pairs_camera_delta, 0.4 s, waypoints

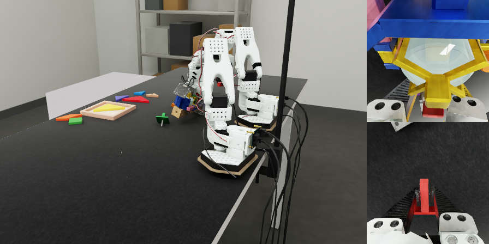R 123 -135 1138, -1 94 33, -59 -28 76, 9. L 33 -60 1008, -6 71 70, -81 -44 39, 25. Camera 340, 0 -94 -35

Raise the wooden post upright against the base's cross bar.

R: position x=+0 y=+0 z=+0 rotation rx=+0.1 ry=-0.1 rz=+0.0 grip=-9 | L: position x=+3 y=-33 z=-5 rotation rx=-0.5 ry=+22.1 rz=+22.7 grip=-25
